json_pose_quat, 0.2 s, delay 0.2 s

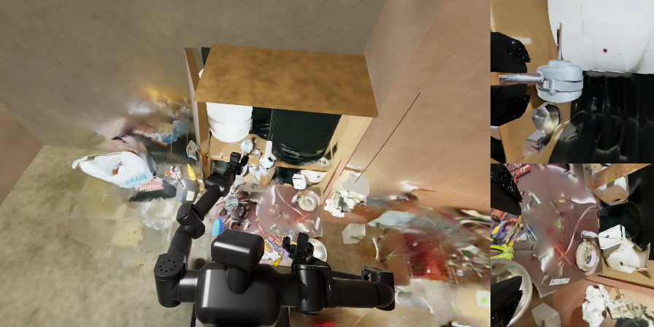R 316 -291 184, 72 -16 -67, -21 -98 1, 82. L 782 27 278, 89 -26 -38, -28 -96 1, 15. Camera -132 -21 1547, 56 2 -83, 4 -100 1
{"right": {"position": [0.316, -0.291, 0.184], "rotation": [0.047, 0.909, -0.096, 0.402], "gripper": 0.082}, "left": {"position": [0.782, 0.027, 0.278], "rotation": [0.081, 0.822, -0.116, 0.551], "gripper": 0.015}}

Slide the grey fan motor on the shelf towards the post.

{"right": {"rotation": [0.047, 0.910, -0.096, 0.402]}, "left": {"position": [0.781, 0.009, 0.279], "rotation": [0.082, 0.822, -0.121, 0.551], "gripper": 0.000}}
